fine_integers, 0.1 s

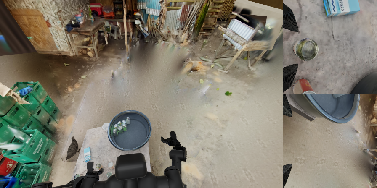R 481 -339 198, 78 21 -59, 26 -97 0, 95. L 237 370 79, 53 0 -85, 1 -100 1, 70. Camera -64 -55 1442, 68 -4 -73, -8 -100 -1
48149,-33938,19848,-26765,-3470,-13576,9460,23714,36987,7922,30136,138,8698,7034

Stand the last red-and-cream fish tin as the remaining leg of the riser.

48149,-33938,19848,-26765,-3470,-13576,9460,18696,40882,9608,30080,115,8924,7064
